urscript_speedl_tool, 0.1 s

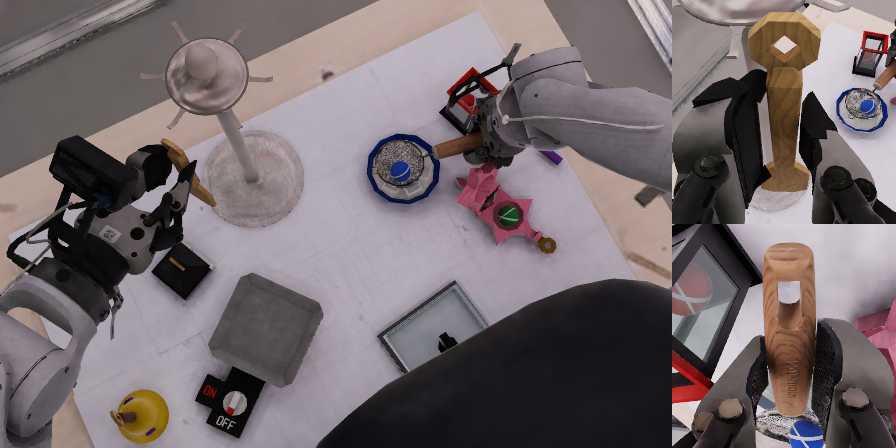R 200 1076 354, -17 98 13, 27 18 -95, 23. L -155 761 224, 50 28 82, 85 -3 -52, 14. Camera 1134, 0 98 21, 100 0 0

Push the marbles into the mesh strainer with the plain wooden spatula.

speedl(in_tool([0.000, 0.000, 0.000, 0.00, 0.00, 0.00]), a=5) # right
rq_move(237) # right
speedl(in_tool([-0.049, -0.060, 0.018, 0.03, -0.45, 0.01]), a=5) # left
rq_move(255) # left
